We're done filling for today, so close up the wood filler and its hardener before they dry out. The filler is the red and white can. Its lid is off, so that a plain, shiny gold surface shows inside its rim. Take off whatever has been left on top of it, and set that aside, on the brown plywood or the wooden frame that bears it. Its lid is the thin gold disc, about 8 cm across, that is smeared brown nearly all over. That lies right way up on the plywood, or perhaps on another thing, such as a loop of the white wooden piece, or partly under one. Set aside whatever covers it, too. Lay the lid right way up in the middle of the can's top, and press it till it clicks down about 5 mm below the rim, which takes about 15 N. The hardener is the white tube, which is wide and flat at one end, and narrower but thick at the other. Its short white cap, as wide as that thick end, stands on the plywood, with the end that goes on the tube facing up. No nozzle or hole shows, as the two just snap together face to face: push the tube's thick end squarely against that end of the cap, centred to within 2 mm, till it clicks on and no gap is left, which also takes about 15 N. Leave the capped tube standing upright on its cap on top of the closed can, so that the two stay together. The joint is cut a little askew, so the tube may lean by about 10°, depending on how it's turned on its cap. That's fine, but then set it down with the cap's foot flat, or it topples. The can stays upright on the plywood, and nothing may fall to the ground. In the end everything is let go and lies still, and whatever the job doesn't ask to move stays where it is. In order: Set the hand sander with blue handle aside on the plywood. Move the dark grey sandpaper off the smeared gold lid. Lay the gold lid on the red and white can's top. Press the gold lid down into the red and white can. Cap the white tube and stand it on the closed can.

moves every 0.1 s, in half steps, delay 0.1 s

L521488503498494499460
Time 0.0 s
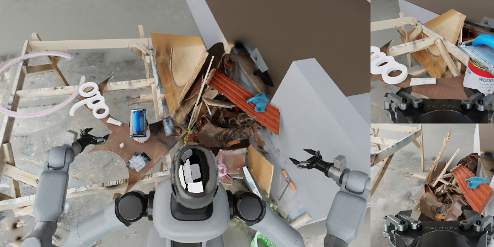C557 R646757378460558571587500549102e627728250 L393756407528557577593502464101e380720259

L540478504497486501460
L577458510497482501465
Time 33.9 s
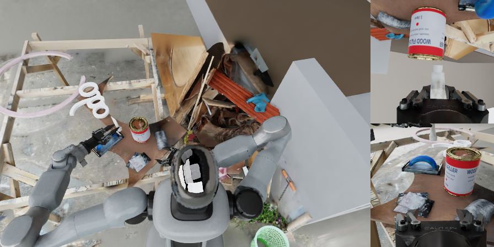C557 R467775383424551541548501588076e605699375 L418744410564516575423508563030e375699270

L601498558
L579518544
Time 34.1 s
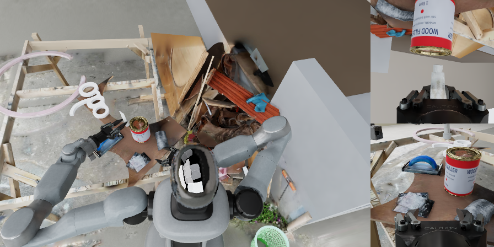C557 R467775383424551541548501588076e605699375 L428742417564516575423508564030e373699276

L557530529499502497490
L524540515
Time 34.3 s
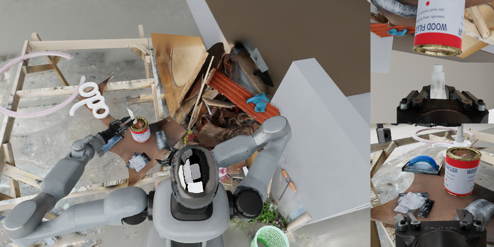C557 R467775383424551541548501588076e605699375 L436744421565516575424508564030e371701281

L510542502
L497536503
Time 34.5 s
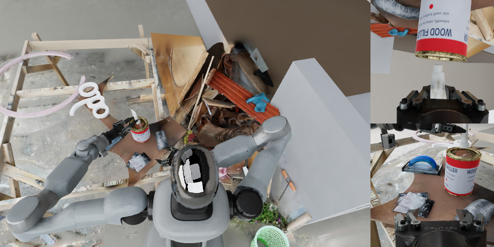C557 R467775383424551541548501588076e605699375 L438748422565515574424509565030e370702285

L497526501
L497512501
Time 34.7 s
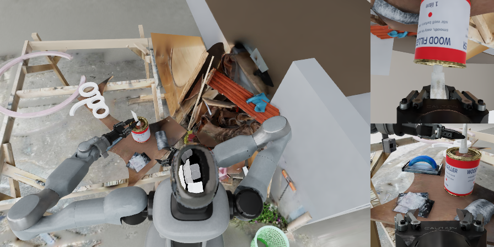C557 R467775383424551541548501588076e605699375 L438751422565515574424509565030e370702286

L497506501
L499504502
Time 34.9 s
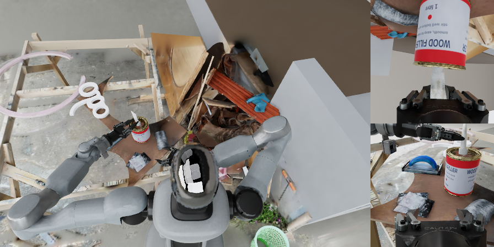C557 R467775383424551541548501588076e605699375 L438752422565515574424509565030e370702286

L499504502
L499504502
L497504501
L497504501
L497504501
L497504501
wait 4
L500502500500500500514
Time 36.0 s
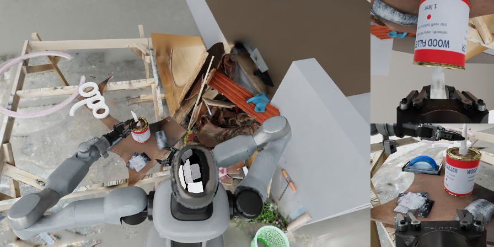C557 R467775383424551541548501588076e605699375 L438752422565515574424509564030e370702286

hold
L500500500500500500518
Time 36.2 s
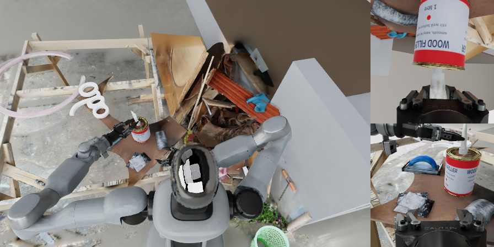C557 R467775383424551541548501588076e605699375 L438752422565515574424509564035e370702286

L502494501500500500510
L503494499500500500519
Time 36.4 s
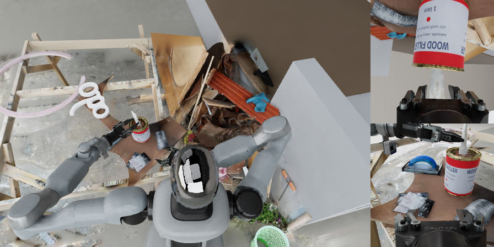C557 R467775383424551541548501588076e605699375 L437753422565516574424510564046e370702286

L502492501503500499515
L488488484503500499510
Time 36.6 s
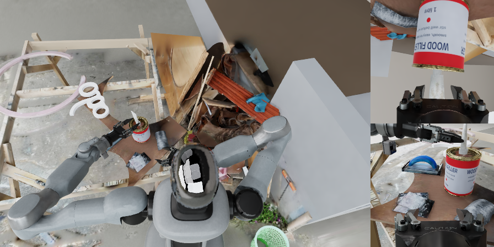C557 R467775383424551541548501588076e605699375 L437753422565516574424510564057e370702286

L473486466
L453484442
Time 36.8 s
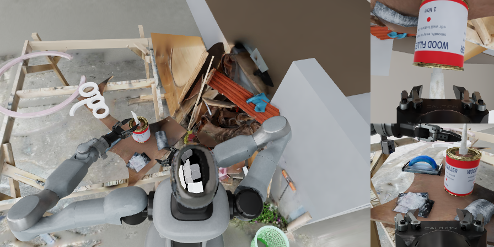C557 R467775383424551541548501588076e605699375 L435752420565515575424509564063e371701283

L443482427
L440488432
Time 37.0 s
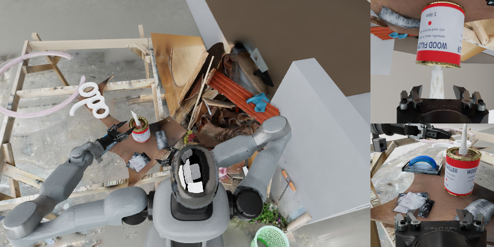C557 R467775383424551541548501588076e605699375 L430750413565515574424509564063e372698277

L449490443e521458457
L463494460e516464474
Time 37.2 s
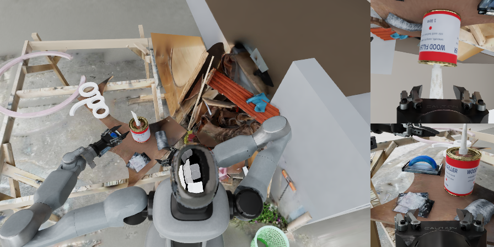C557 R467775383424551541548501588076e605699375 L424749406565515574424510564063e375694271

L475492473
L490494487
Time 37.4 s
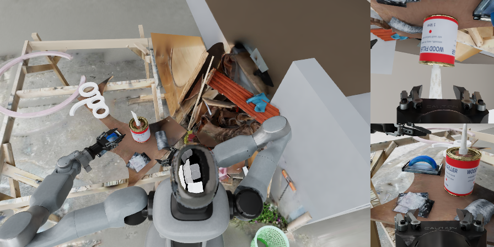C557 R467775383424551541548501588076e605699375 L421749402565515575424510564063e376691269

L497496497
L503496499
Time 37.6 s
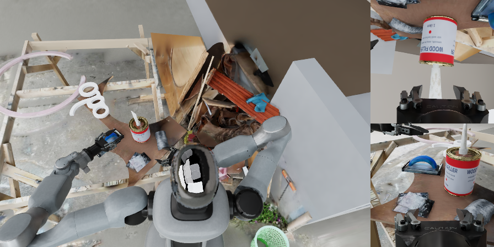C557 R467775383424551541548501588076e605699375 L419749401565516575424509564063e377690268

L502496501
L502496501
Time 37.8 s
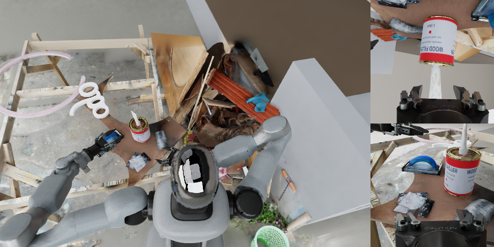C557 R467775383424551541548501588076e605699375 L419749401565516575424509564063e377690268

L503496499
L503496499
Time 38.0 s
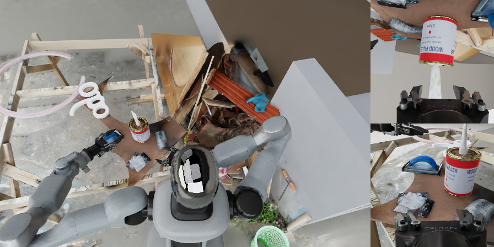C557 R467775383424551541548501588076e605699375 L419749401565516575424509564063e377690268

L503496499
L503496499
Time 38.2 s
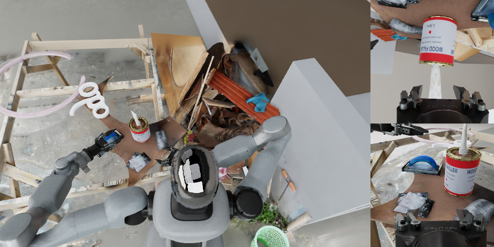C557 R467775383424551541548501588076e605699375 L419749401565516575424509564063e377690268

L503496499
L503496499
